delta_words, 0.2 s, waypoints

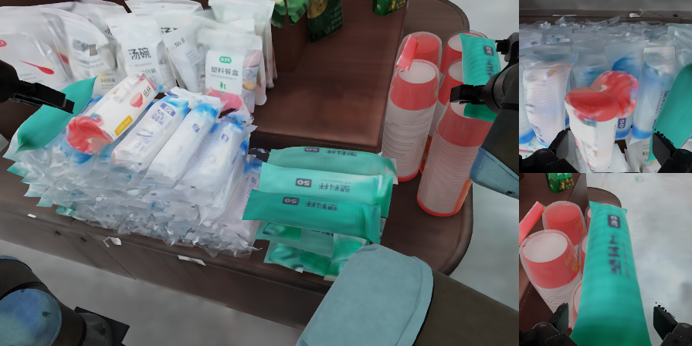R 367 539 567, 19 72 67, 96 0 -27, 88. L -506 428 591, 15 87 47, -95 -2 33, 88. Camera 965, -13 77 63, 99 17 0

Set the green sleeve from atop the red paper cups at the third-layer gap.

R right 3 down 10 away 9 tipaway 0 L open 1
